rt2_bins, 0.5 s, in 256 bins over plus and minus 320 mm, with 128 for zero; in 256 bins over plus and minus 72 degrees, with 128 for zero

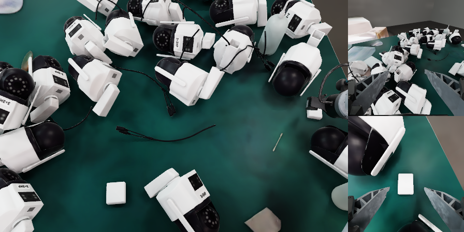R 446 -535 50, 39 -12 -91, -29 -96 0, 78. L 262 403 312, 77 -31 -55, -39 -92 -3, 83. Camera 95 -36 816, 44 -5 -90, -11 -99 0

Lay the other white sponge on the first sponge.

0 129 129 124 128 128 128 64 128 128 128 128 128 128 0
